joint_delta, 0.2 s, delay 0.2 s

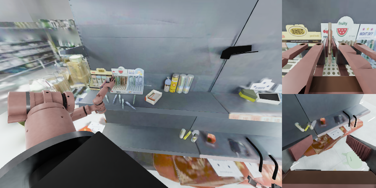R joints -102 85 115 -97 32 45 -16, 566 -443 -215, 72 3 -69, 1 -100 -3, 81. L joints -66 -69 90 -124 60 58 -85, 555 690 147, 85 52 0, 52 -85 -1, 9. Torso joints 379. Base. Head 34 34. Camera 48 29 529, 67 46 -58, 57 -82 0

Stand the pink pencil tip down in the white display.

L504495498512514488483497
